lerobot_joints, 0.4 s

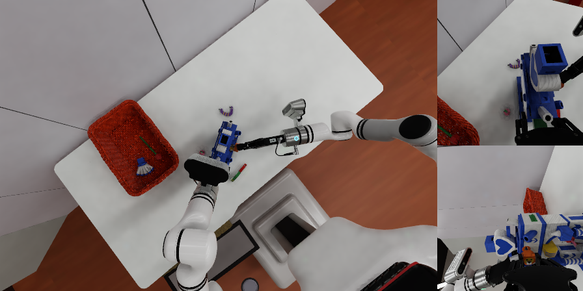R joints 39 105 -5 36 -124 -73 109, 386 -7 157, 45 89 1, 0 2 -100, 25. L joints -35 -106 -89 -96 -49 92 -161, 392 80 140, 28 -41 -87, -83 -56 0, 46. Camera 381 80 825, 8 -6 -100, -61 -79 0
{"right_j1.pos": 39.4, "right_j2.pos": 104.5, "right_j3.pos": -4.9, "right_j4.pos": 36.0, "right_j5.pos": -123.6, "right_j6.pos": -72.6, "right_j7.pos": 109.2, "right_grip.pos": 41, "left_j1.pos": -35.1, "left_j2.pos": -105.5, "left_j3.pos": -88.9, "left_j4.pos": -95.8, "left_j5.pos": -49.0, "left_j6.pos": 92.4, "left_j7.pos": -161.5, "left_grip.pos": 74}

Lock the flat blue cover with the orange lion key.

{"right_j1.pos": 40.0, "right_j2.pos": 105.5, "right_j3.pos": -4.7, "right_j4.pos": 34.3, "right_j5.pos": -123.4, "right_j6.pos": -72.5, "right_j7.pos": 110.2, "right_grip.pos": 23, "left_j1.pos": -35.1, "left_j2.pos": -105.5, "left_j3.pos": -88.9, "left_j4.pos": -95.8, "left_j5.pos": -49.0, "left_j6.pos": 92.4, "left_j7.pos": -161.5, "left_grip.pos": 1}
